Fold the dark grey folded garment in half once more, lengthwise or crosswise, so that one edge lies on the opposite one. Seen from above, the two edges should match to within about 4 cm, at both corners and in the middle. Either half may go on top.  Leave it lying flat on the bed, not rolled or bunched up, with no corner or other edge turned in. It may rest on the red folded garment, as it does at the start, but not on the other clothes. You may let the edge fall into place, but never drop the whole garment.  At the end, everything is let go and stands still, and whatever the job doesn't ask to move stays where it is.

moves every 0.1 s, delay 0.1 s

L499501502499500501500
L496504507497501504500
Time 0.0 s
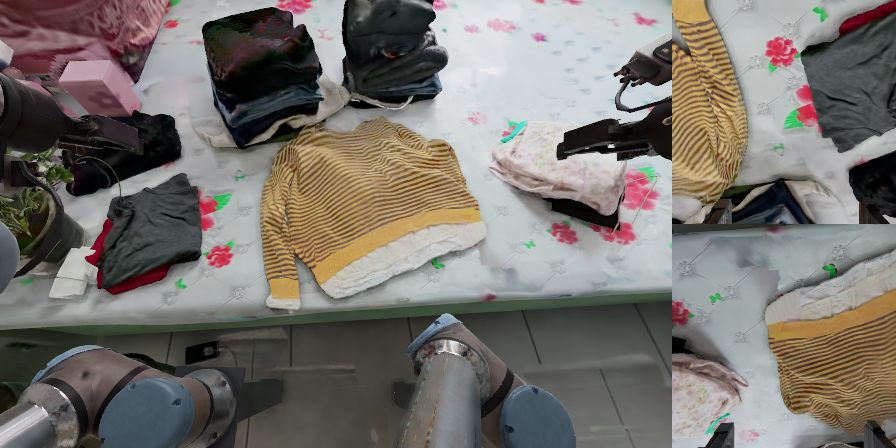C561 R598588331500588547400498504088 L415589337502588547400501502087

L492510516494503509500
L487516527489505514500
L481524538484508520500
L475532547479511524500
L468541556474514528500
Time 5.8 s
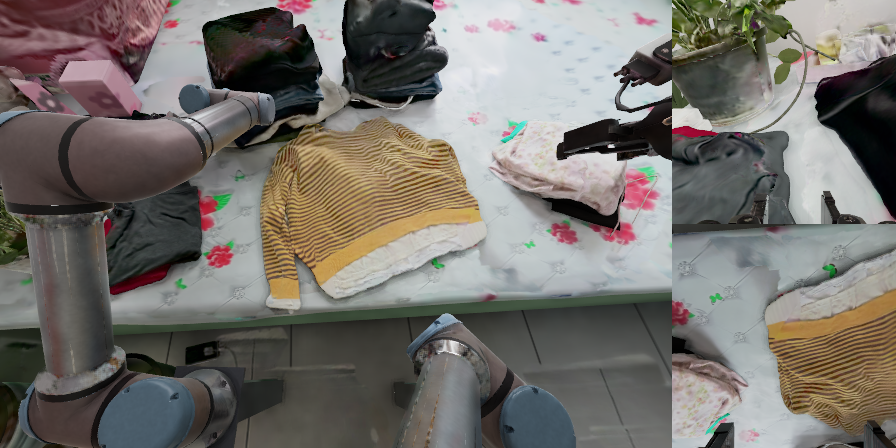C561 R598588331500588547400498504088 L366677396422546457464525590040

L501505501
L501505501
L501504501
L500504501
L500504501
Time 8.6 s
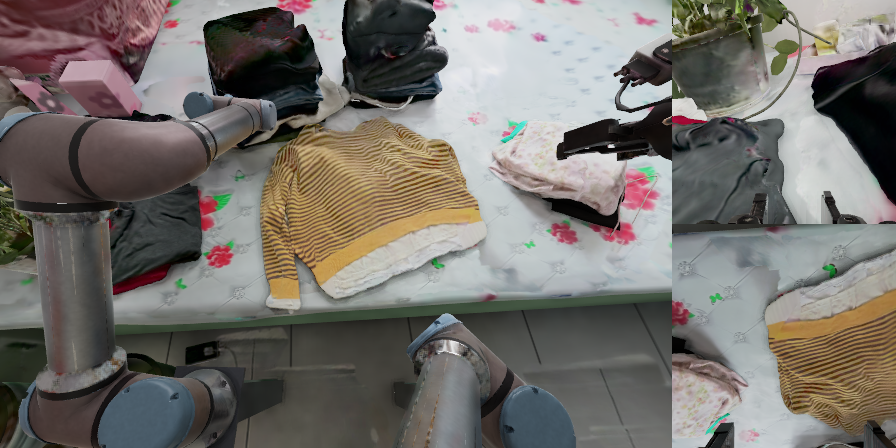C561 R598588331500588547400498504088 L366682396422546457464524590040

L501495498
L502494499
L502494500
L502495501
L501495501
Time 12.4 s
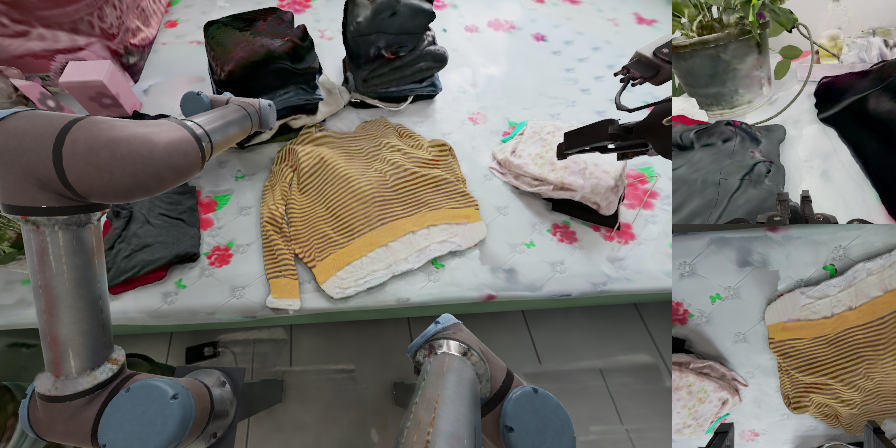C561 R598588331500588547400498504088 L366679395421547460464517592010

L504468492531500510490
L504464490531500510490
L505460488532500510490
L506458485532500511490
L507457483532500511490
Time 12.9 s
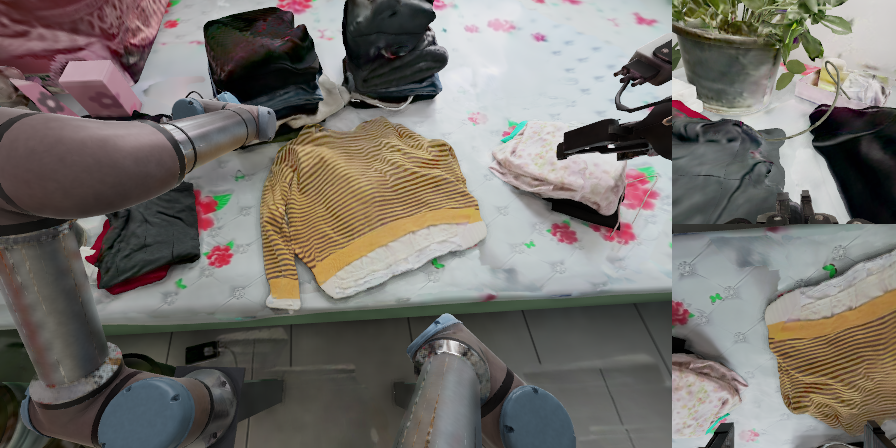C561 R598588331500588547400498504088 L367668392416548476463481591009

L508458480532500511490
L508460478531500511490
L509462476531500510490
L509464474531501510490
L510466471532501510490
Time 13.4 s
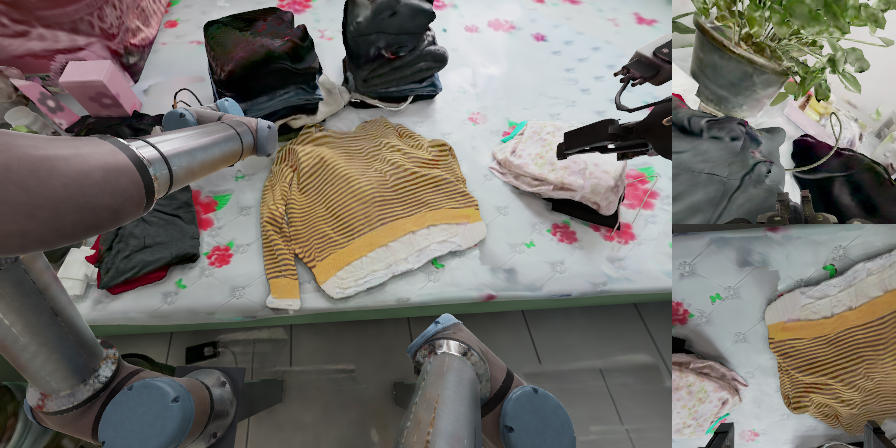C561 R598588331500588547400498504088 L369656386410544492467448579009

L511468468532501511490
L511473470528500509490
L510478473524500508490
L509483476520500507490
L508485478517500506490
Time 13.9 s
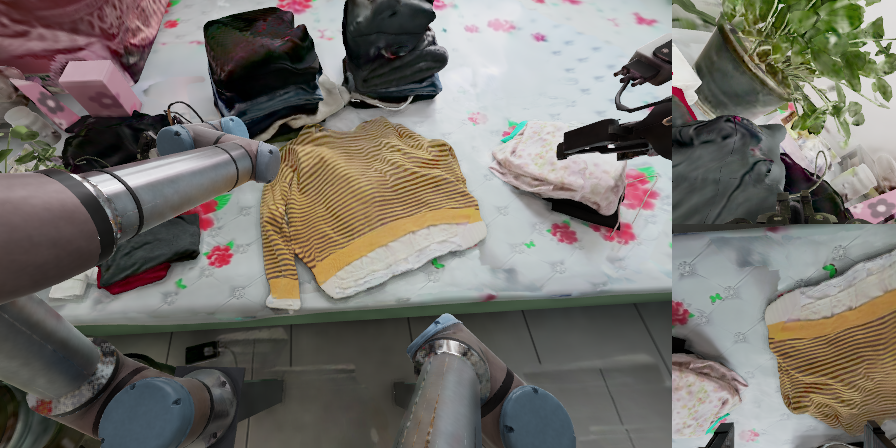C561 R598588331500588547400498504088 L372647377406535504474424559009

L506489484513500505490
L506491484512501504490
L506492483512501504490
L507492482513501505490
L508491480514500505490
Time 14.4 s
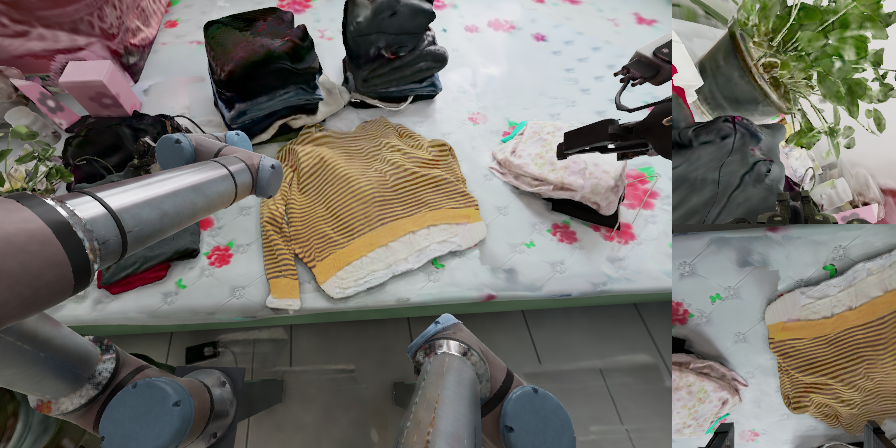C561 R598588331500588547400498504088 L374643372405529509478415547009

L506493484512500504490
L507494483512500504490
L507495482512500504490
L507495481513500505490
L508495479514500505490
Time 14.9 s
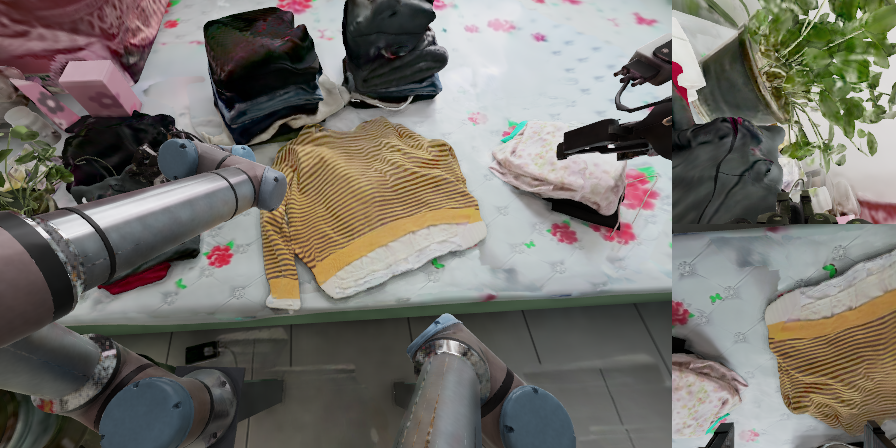C561 R598588331500588547400498504088 L376641366404523512482408535009

L506496483512501504490
L507497482512501504490
L507498482512501504490
L507498480512500504490
L508498479513500504490
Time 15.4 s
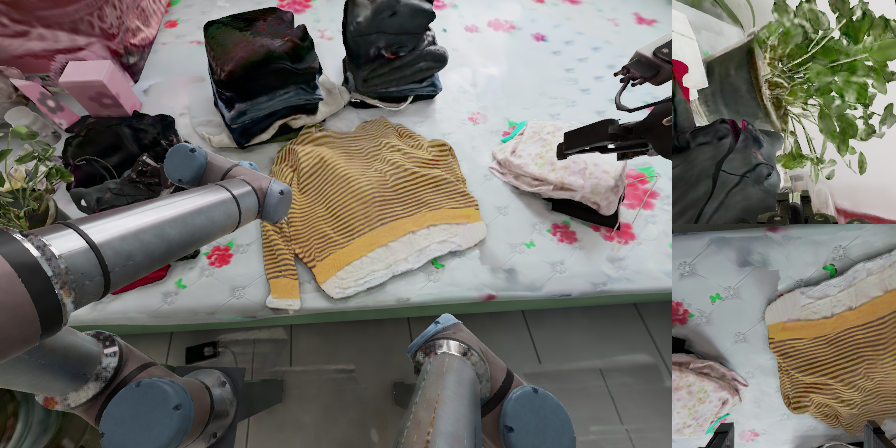C561 R598588331500588547400498504088 L378640360403517515486404523009

L507498479512500504490
L508500479512500504490
L508501478512500504490
L508502478512500505490
L508503477512500505490
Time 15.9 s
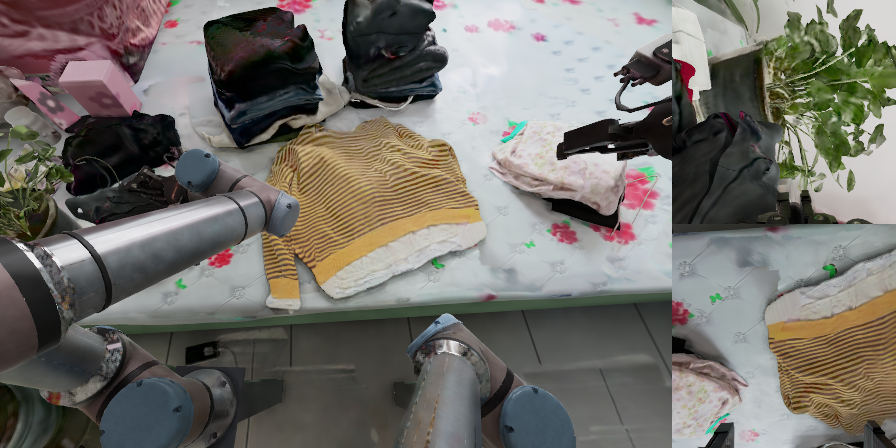C561 R598588331500588547400498504088 L380640355402512517490401511009

L508504478512500505490
L508505478512500505490
L508506478512500504490
L508507478512500504490
L508508478512500504490
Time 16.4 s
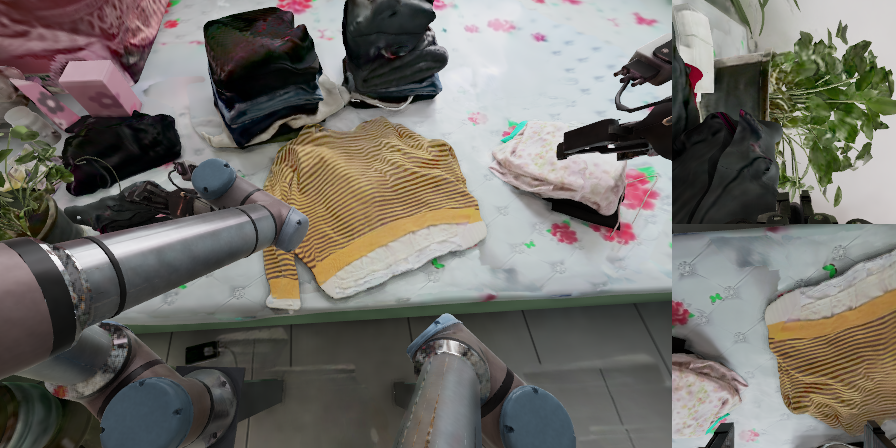C561 R598588331500588547400498504088 L382641348402504518495400497009

L507508478512500505490
L507509479512500505490
L507510480512500505490
L506511481511500504490
L506510482511500504490
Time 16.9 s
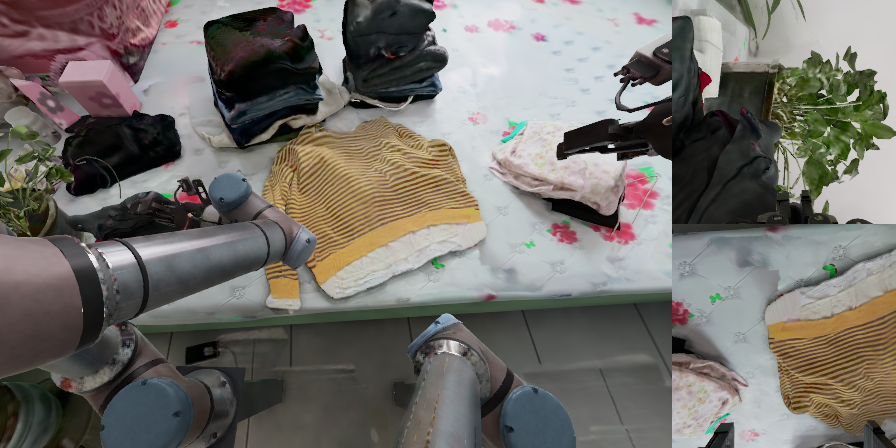C561 R598588331500588547400498504088 L384644341402498518499401484009

L505510484510500504490
L505509485509500503490
L504508488507500503491
L504507490506500503491
L504507491506500502491
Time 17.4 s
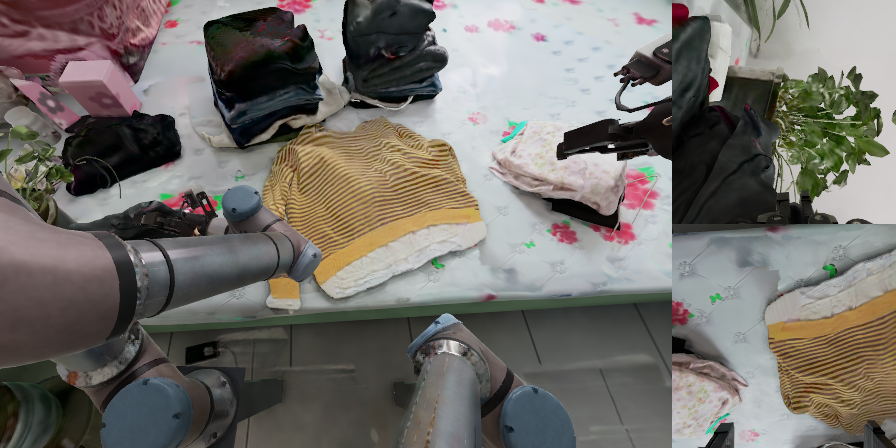C561 R598588331500588547400498504088 L386646337402493517503403474009

L503507492506500502491
L503507492505500502490
L503507493505500502491
L503507493504500502491
L502506494504500502491
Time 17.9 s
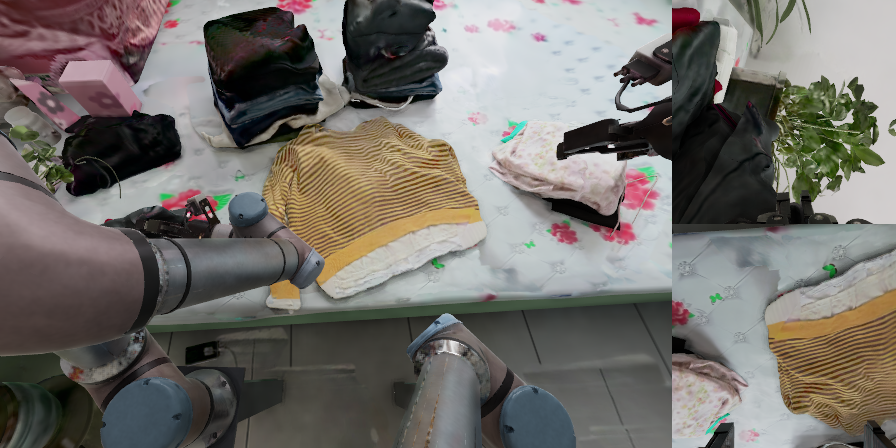C561 R598588331500588547400498504088 L387648334402490517505405469009

L502505495504500502491
L502505495503500501490
L502504496503500501490
L502504496
L502504496502500501490
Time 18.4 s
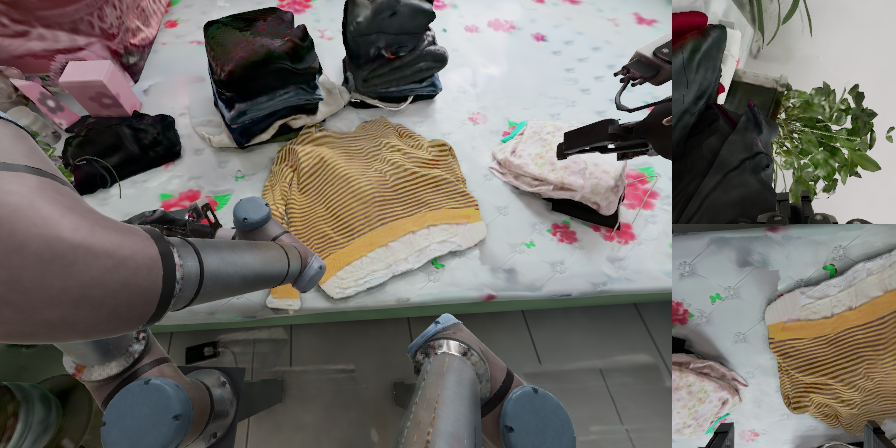C561 R598588331500588547400498504088 L387650333402488517506406465009

L501504497502500501490
L501504497
L501503497502500501490
L501503497502500501490
L502503497503500501490
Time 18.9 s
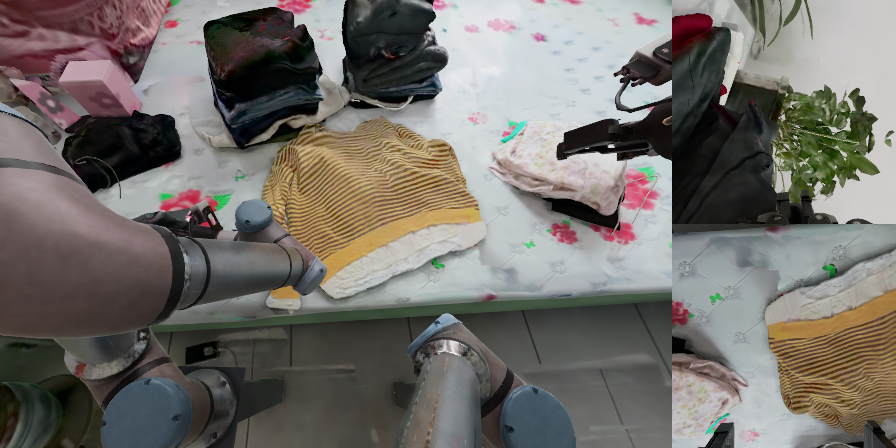C561 R598588331500588547400498504088 L387651332402487516507407463009

L502503497
L502503497
L501503497502500501490
L501503497
L501502498
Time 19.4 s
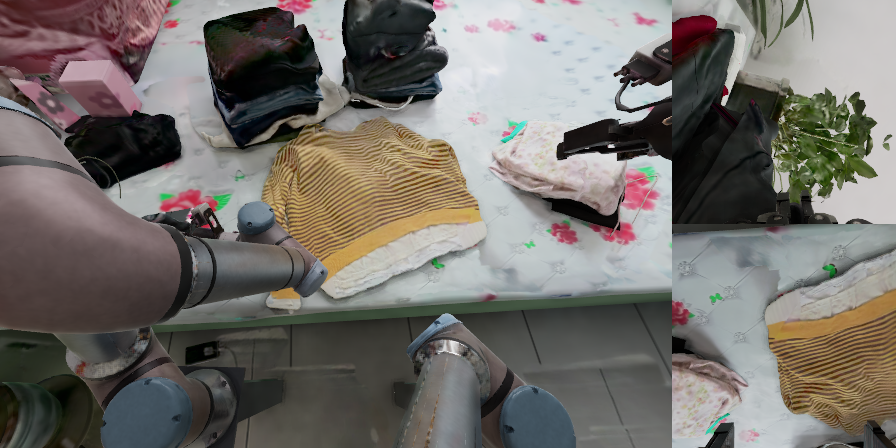C561 R598588331500588547400498504088 L388652331402486516507408461009

L501502498
hold
hold
hold
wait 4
L500500501500500500536
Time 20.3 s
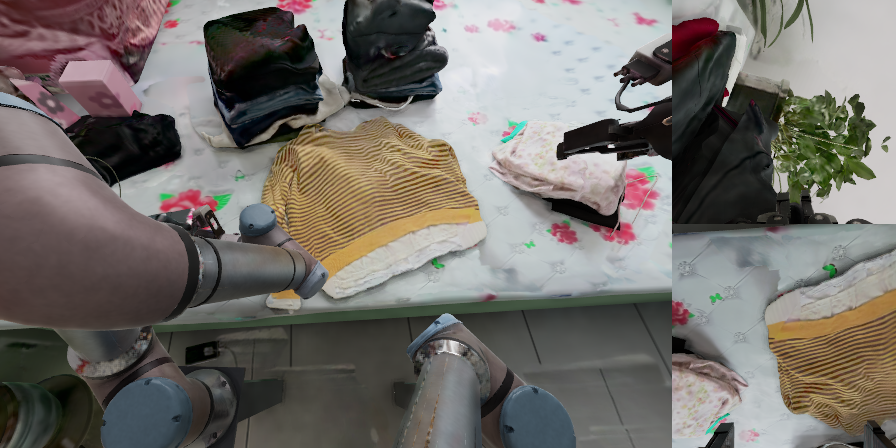C561 R598588331500588547400498504088 L388652330402485516508409460009

L500500501500500500536
L500500501500500500536
L500499501500500500536
L499499500500500500526
L499499500500500500511
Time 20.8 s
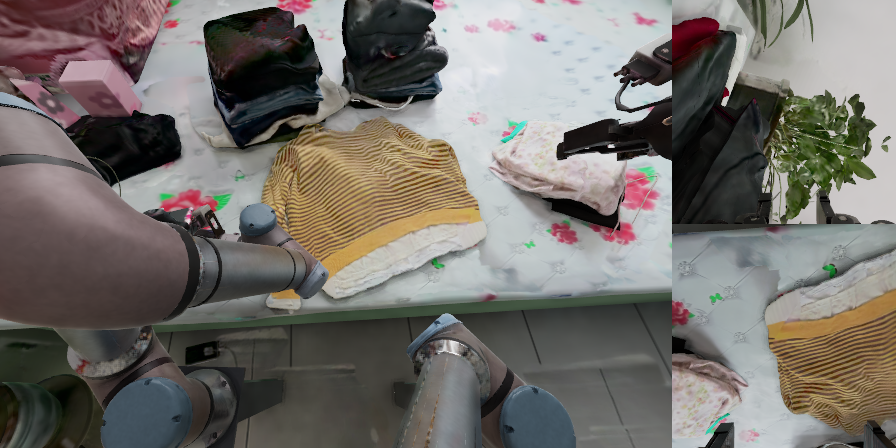C561 R598588331500588547400498504088 L388652330402485516508409460033

hold
hold
hold
hold
hold
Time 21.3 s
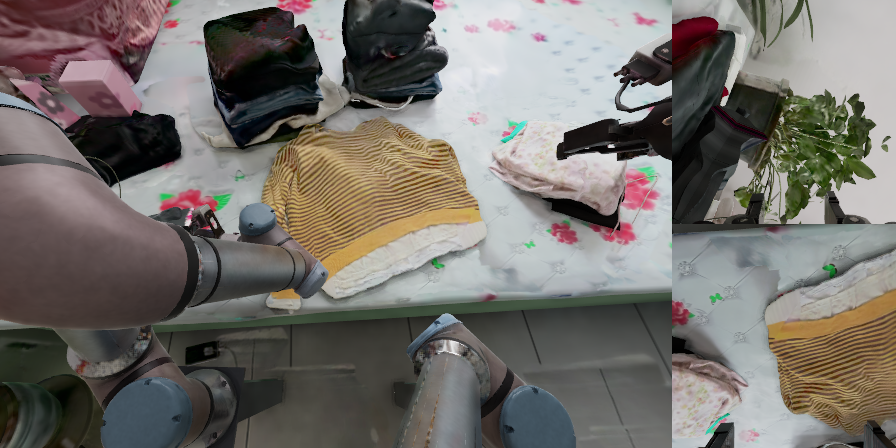C561 R598588331500588547400498504088 L388652331402485516508409460045

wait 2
L506500501
L512500502
L518500504
L522500505
L524500505
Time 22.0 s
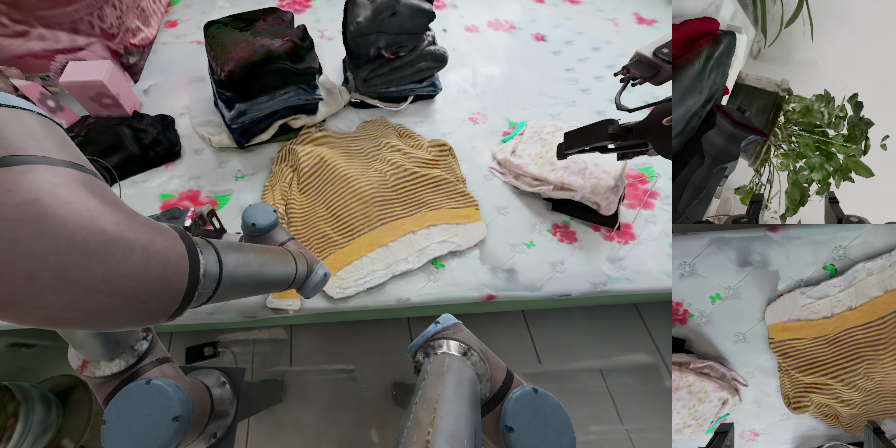C561 R598588331500588547400498504088 L390652331402485516508409460045

L520500504
L520499504498500500500
L520498505
L522498505497500499500
L523497506
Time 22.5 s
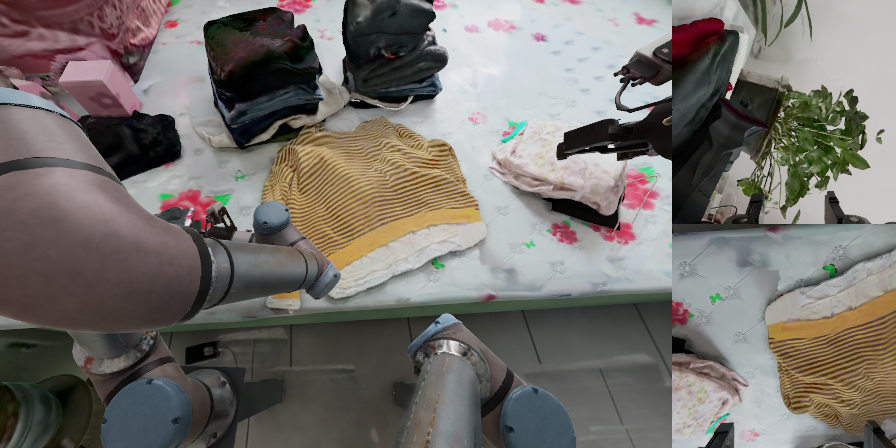C561 R598588331500588547400498504088 L396652332402485516507408461045

L524497506497500499500
L520497505
L520496506497500499500
L520496506497500499500
L521495507496500499500
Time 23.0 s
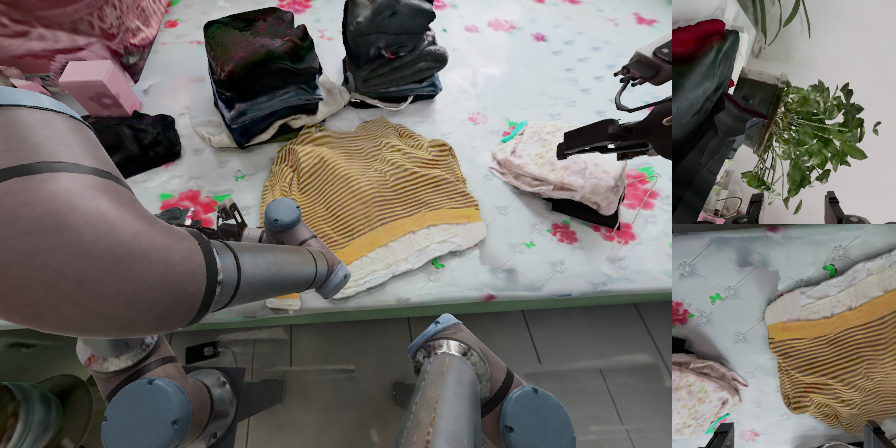C561 R598588331500588547400498504088 L402651334402487516507407463045

L522494507496500499500
L523494508495500499500
L519495506496500499500
L518494507495500498500
L518492508495500498500
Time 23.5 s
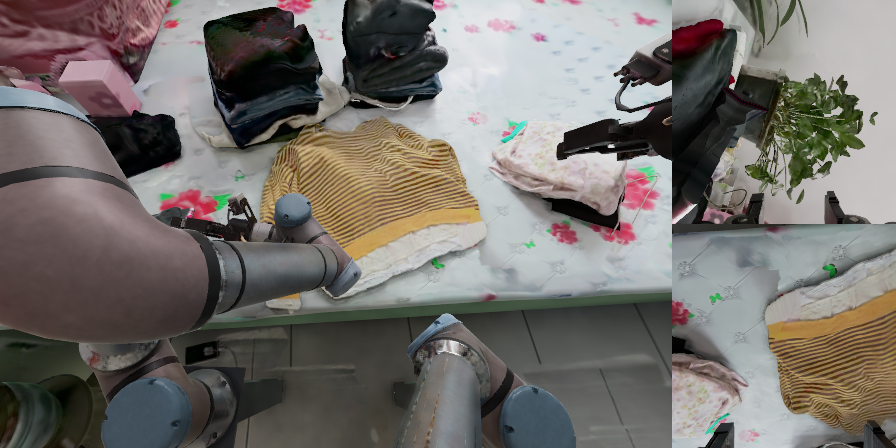C561 R598588331500588547400498504088 L409649336402488517506406467045

L519491509494500498500
L520490510493500497500
L520490510493500497500
L517492508494500498500
L522485513489500496500
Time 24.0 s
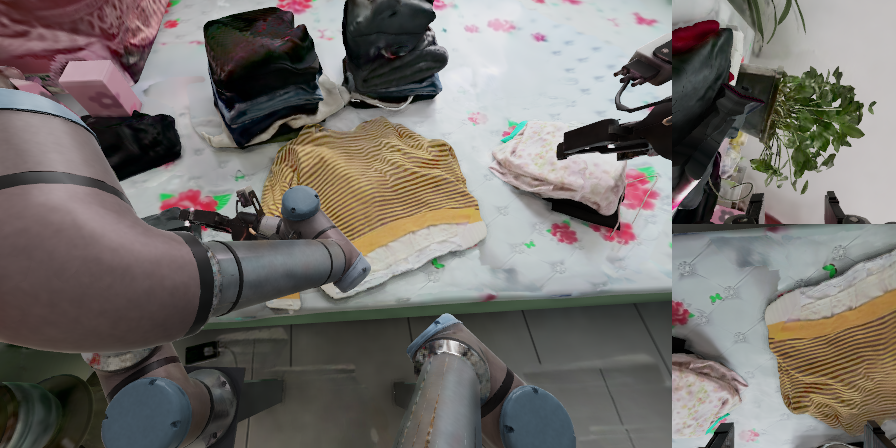C561 R598588331500588547400498504088 L414647339402492518503404473045

L527478518484500495500
L529471523479500493500
L530466526475500492500
L526463527473500491500
L523462527472501490500
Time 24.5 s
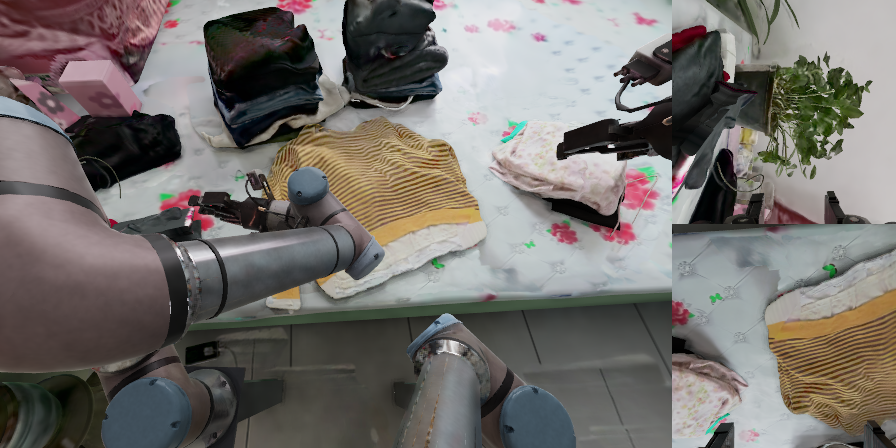C561 R598588331500588547400498504088 L422640344402500518498400490045

L515470521479501493500
L510479514486501495500
L505488508492500497500
L503494504496500498500
L501497502
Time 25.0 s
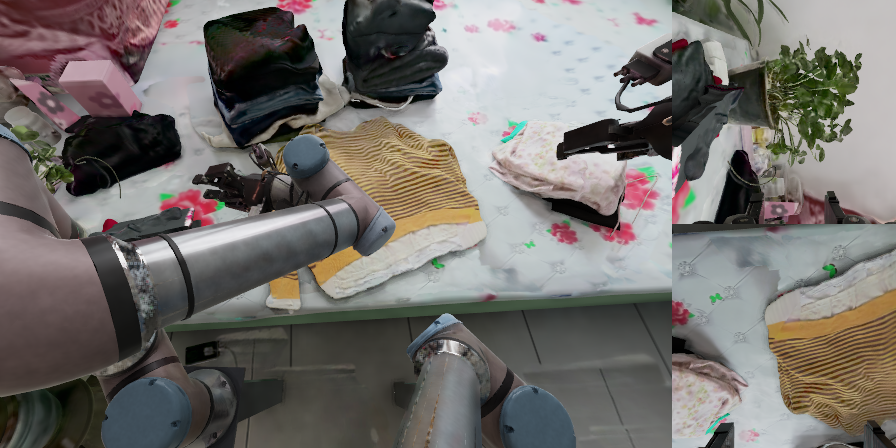C561 R598588331500588547400498504088 L426632349402511517491401510045

L501498501
hold
hold
hold
hold
